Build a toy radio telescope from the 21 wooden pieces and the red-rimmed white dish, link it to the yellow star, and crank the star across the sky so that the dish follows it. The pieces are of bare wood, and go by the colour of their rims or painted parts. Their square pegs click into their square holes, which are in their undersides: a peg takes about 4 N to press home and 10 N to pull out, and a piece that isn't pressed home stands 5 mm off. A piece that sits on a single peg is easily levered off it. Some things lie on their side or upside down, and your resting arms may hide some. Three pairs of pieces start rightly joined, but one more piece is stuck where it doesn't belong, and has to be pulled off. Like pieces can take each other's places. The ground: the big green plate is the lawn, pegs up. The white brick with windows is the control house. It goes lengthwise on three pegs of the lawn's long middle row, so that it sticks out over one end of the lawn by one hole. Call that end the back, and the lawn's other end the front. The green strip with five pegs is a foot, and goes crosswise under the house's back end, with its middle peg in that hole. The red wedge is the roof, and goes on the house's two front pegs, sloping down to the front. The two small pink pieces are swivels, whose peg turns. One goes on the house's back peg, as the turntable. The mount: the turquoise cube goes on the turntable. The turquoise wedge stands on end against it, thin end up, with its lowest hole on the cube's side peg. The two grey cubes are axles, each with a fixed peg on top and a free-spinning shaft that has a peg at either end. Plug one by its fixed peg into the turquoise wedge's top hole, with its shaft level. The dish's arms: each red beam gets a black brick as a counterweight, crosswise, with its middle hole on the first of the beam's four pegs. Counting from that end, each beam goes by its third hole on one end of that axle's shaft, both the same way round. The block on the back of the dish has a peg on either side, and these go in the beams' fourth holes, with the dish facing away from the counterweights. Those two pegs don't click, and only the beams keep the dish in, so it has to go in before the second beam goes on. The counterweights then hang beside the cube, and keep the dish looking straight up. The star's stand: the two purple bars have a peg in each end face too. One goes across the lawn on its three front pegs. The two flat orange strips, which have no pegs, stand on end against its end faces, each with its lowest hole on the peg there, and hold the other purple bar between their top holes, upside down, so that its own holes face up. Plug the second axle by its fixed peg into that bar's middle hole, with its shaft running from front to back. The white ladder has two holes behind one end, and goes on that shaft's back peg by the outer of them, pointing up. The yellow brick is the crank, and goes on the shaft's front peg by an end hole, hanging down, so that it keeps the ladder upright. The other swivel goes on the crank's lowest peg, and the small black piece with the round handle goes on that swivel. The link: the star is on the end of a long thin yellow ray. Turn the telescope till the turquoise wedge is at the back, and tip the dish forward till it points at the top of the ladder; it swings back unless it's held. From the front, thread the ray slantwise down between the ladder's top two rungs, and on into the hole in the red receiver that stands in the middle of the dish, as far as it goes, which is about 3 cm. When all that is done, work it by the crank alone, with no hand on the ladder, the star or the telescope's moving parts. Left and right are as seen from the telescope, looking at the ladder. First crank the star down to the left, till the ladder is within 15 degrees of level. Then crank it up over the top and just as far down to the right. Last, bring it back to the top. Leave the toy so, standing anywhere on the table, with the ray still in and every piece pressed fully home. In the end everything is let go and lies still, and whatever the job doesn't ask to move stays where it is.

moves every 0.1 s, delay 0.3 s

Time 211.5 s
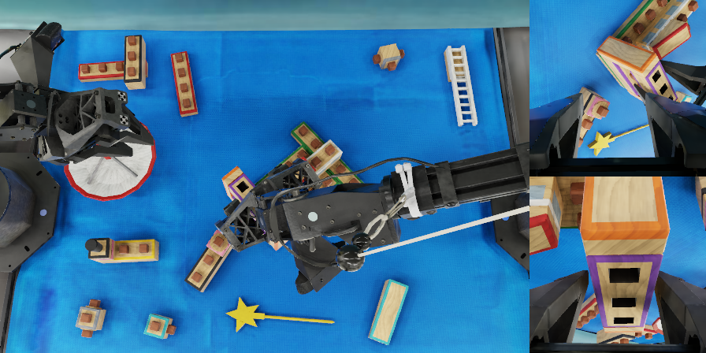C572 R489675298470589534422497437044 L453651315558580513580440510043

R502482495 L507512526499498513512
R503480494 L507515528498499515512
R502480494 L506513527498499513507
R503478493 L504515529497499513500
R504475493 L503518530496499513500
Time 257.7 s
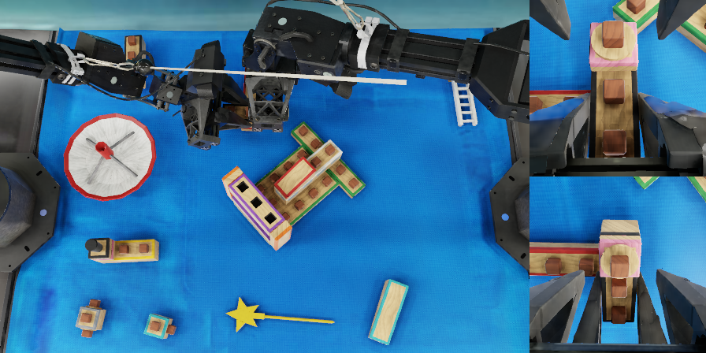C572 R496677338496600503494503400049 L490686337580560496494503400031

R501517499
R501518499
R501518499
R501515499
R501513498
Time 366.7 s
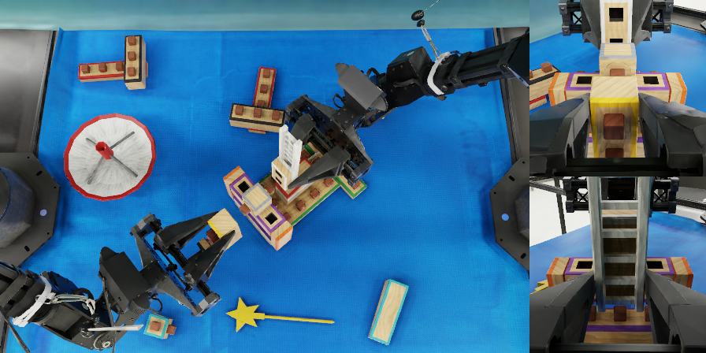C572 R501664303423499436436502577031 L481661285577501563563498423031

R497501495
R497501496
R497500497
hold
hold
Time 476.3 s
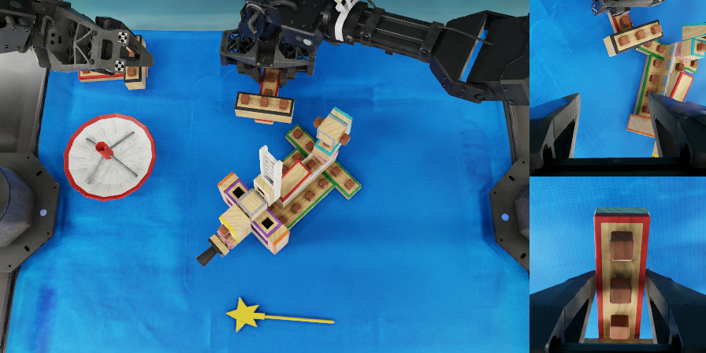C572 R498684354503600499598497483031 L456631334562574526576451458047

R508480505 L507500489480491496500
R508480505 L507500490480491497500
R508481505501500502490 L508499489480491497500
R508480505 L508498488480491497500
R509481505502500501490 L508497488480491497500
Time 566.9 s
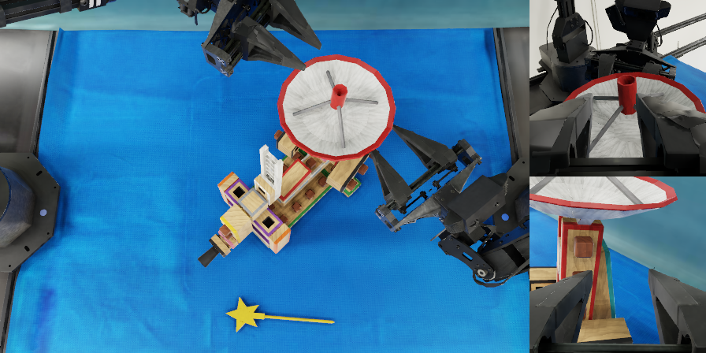C572 R537653314444499583582484556030 L511622327581504441441508420029

R506494496497511493500 L519471471510495493500
R507495494496511492500 L519473468511495492500
R508496493495511490500 L518472468511494492500
R506496493495508492500 L514475473509495493500
R507498490494508490500 L512477473508495493500
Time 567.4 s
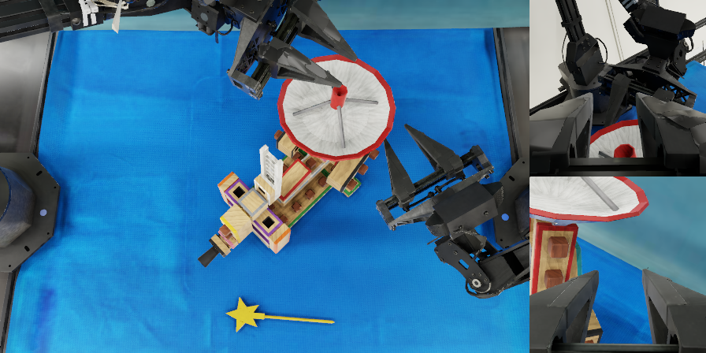C572 R542651314460507591587473540029 L520614315585506447447524418029

R508499487492509487500 L512477474508495493500
R509500483490509485500 L511476472509494493500
R510500482488508485500 L510475469509495493500
R507501481488506487500 L508473464510495493500
R504502481489504488500 L507471463510494492500
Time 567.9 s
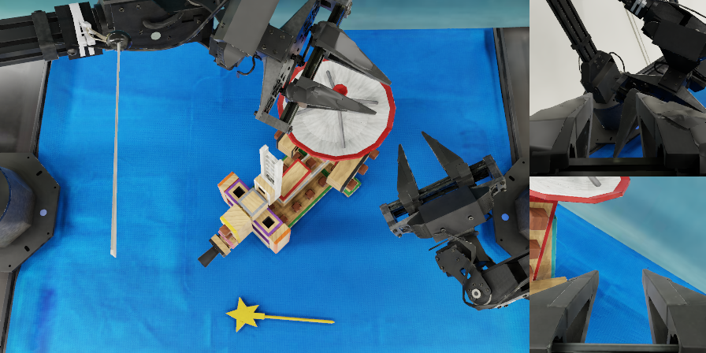C572 R547651310477522595585457531029 L527609304589507455456540419029

R501501484491502491500 L505473467508494493500
R499502484490501491500 L502473466508494493500
R497502482489501491500 L500472465509493493500
R496502483490501491500 L499471466508494494500
R493504482490499491500 L495471464508494494500
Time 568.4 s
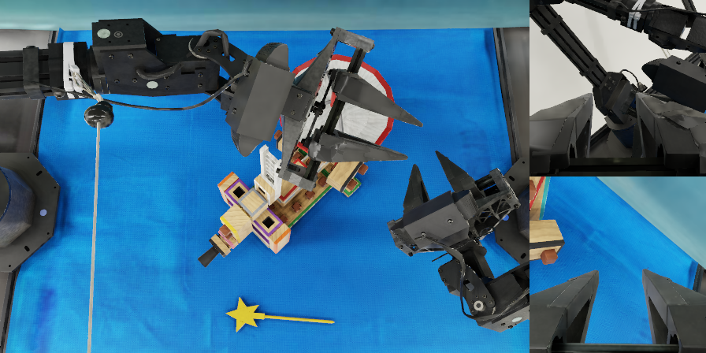C572 R551653303491541591576444533029 L531602287593506464467556424029

R490506481489499491500 L493471464509493494500
R488507481489499491500 L491472466508493495500
R485507480489499492500 L487472465507494496500
R483509480489498492500 L484472466508493495500
R482508482489498493500 L484472468508494495500
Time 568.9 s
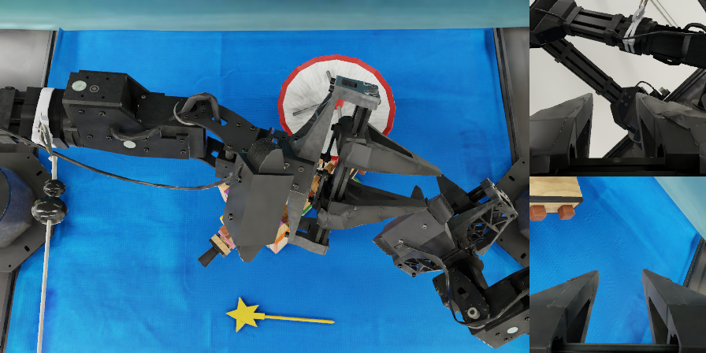C572 R550656296497554584566438542029 L531596273596505473476568431029

R480509482488498493500 L480474468508494496500
R478509481487498493500 L476474468508493496500
R478509481488498493500 L476474471507493496500
R475510481488497494500 L472474472507494497500
R473510480487497495500 L469476474508494499500
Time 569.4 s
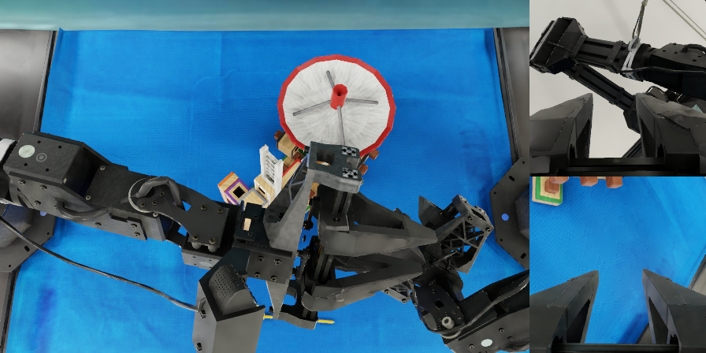C572 R545660288504567574555437555029 L525590259598506482484578439029

R474509481487497496500 L470478478507494499500
R473508481487497496500 L467479478506494500500
R471508480486496497500 L465481479506494501500
R471508481486496497500 L465482481506494501500
R469508481486495498500 L462483483506495502500
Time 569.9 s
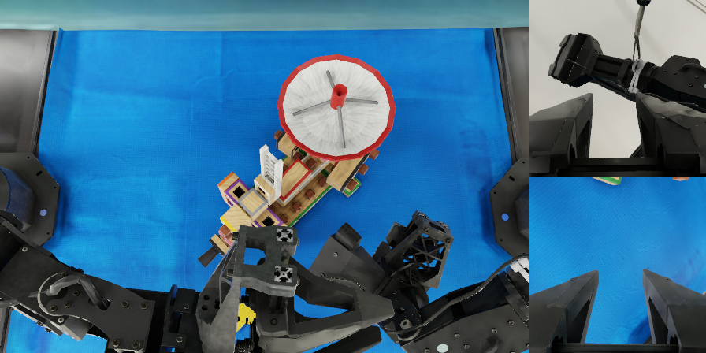C572 R537666279509579561544442568029 L514584247599508491489585449029

R468507480486495499500 L460484485507495503500
R469506481486495499500 L461485488506496503500
R468505482486495500500 L461487489506496503500
R465505481485494501500 L459489491507496504500
R466504482486494502500 L460490493506497504500
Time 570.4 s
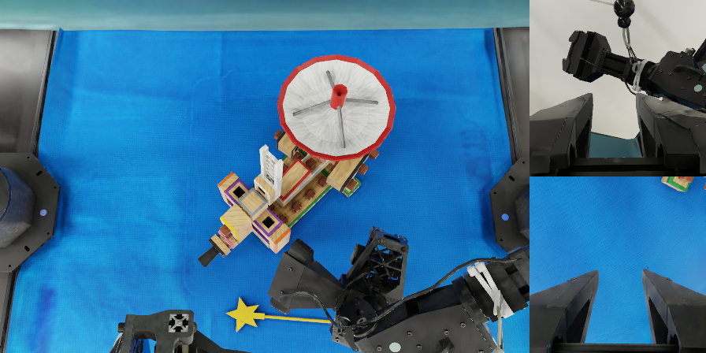C572 R526671270511589544532455583029 L497581237599516500486591460029

R465503483485494502500 L460492494506497505500
R463502482485494503500 L459494496507497505500
R464501484486494504500 L461495498507498505500
R462500484486494505500 L460498498507499506500
R461500484485493505500 L460502499508498507500
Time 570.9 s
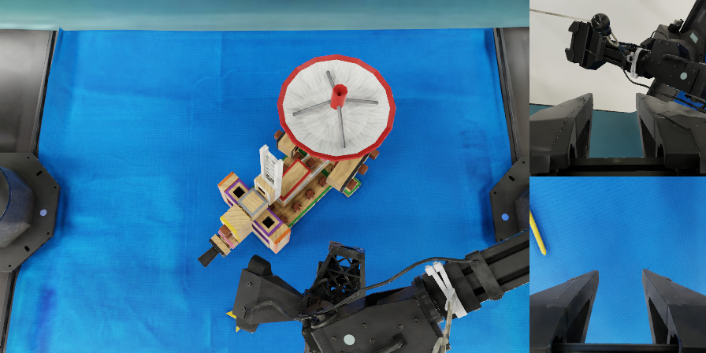C572 R516675263511595528523471593029 L481581234597524506479593470029

R462499485486494506500 L462504500508498506500
R464499487487494506500 L465511499507499505500
R465500489488495507500 L468520500507499505500
R467501490489495507500 L471525500508499505500
R474502495493497506500 L479532500506499503500
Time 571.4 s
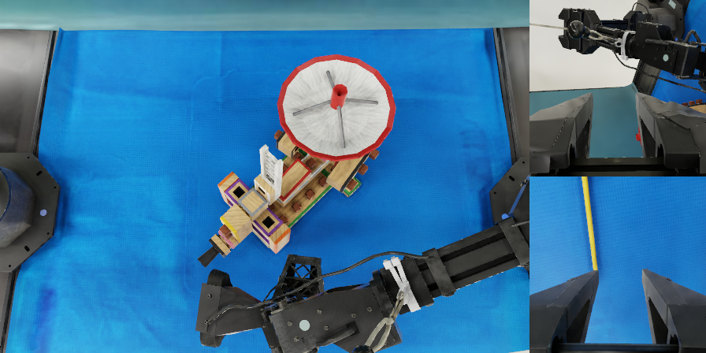C572 R504679256507599510512489599029 L464583232594533510469593480029

R482504498496499506500 L485536500504499501500
R486505499497500505500 L489539500504499501500
R489502500498500504500 L493525501503499499500
R492498501498500503500 L496526501
R492495502499501503500 L497531503501499498500
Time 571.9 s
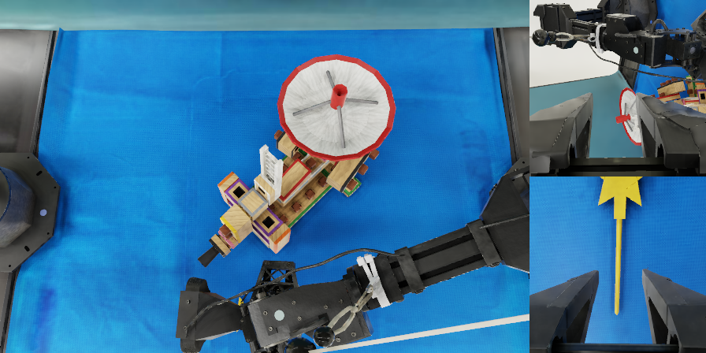C572 R498683253503600502508498600029 L455598231591539513462592487029

R492494502499501504500 L497537503
R492494502499500504500 L498526502
R492494502499500503500 L498523503502501498500
R494494502499501503500 L498522503
R495494502 L498521504
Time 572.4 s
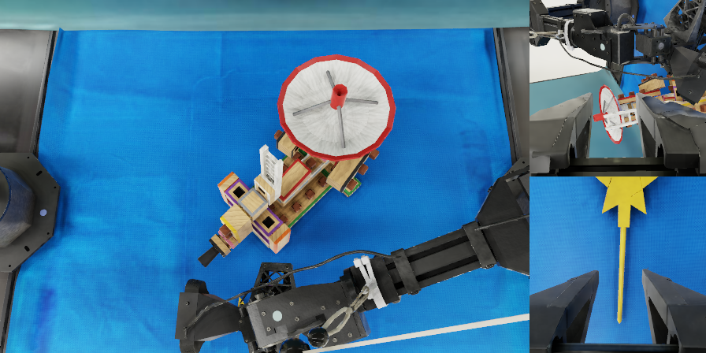C572 R497685253503600502508498600029 L454611232591540514462592488029

R495494500 L498517503501500499500
R497494500 L499513503
R498494499 L499511503
R498495499 L499510503
R498496499 L499508503
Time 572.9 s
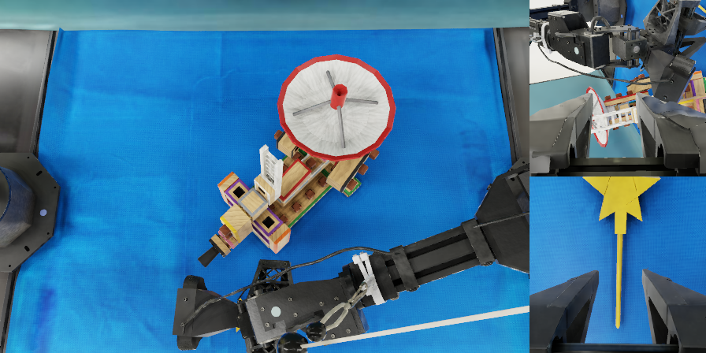C572 R496685254502600501508498600029 L453620233590541514461591489029

R499497499 L499508503
R499498500 L499508503
L499507502
L500504502
hold
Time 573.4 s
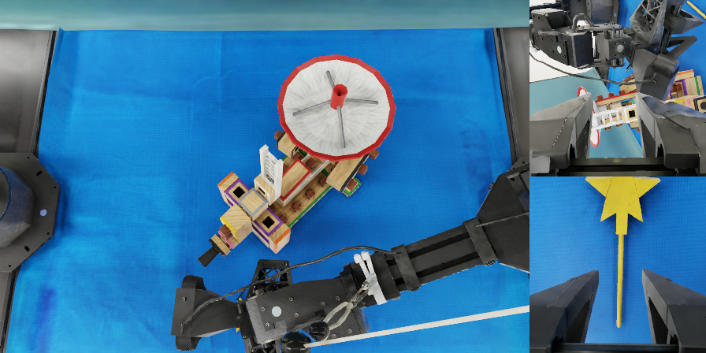C572 R496683254500600501508499600029 L453624234590541514460591489029

hold
hold
hold
hold
hold
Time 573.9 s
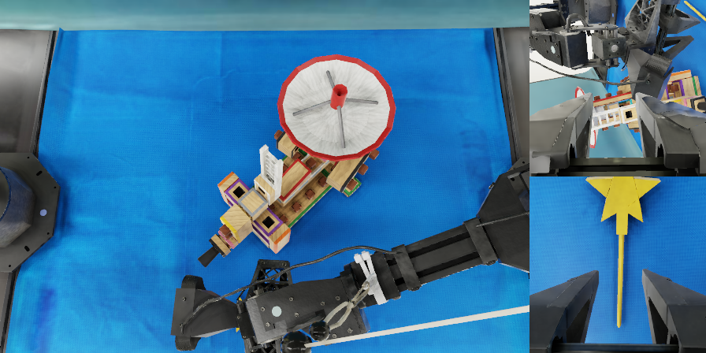C572 R496683254500600501508499600029 L453625234590540514461591489029

hold
hold
hold
R500505499500500500494
R499510500500500500494
